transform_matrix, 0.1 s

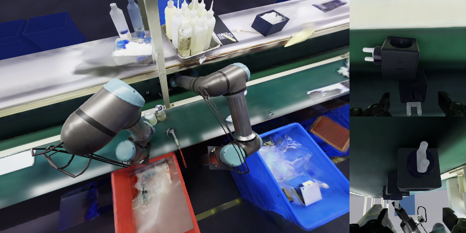R 539 170 95, -58 77 -28, -80 -60 0, 87. L 388 510 88, 51 19 -84, -34 94 0, 80. Camera -67 4 873, 41 4 -91, 4 -100 -2
right matrix: 0.167 -0.801 -0.575 0.539 -0.224 -0.599 0.769 0.170 -0.960 0.000 -0.279 0.095; gripper: 0.087
left matrix: -0.788 -0.342 0.512 0.388 -0.287 0.940 0.185 0.510 -0.545 -0.001 -0.839 0.088; gripper: 0.080

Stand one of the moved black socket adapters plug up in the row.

right matrix: 0.209 -0.806 -0.553 0.541 -0.289 -0.592 0.752 0.165 -0.934 0.003 -0.357 0.079; gripper: 0.080
left matrix: -0.788 -0.342 0.512 0.388 -0.287 0.940 0.185 0.510 -0.544 -0.001 -0.839 0.088
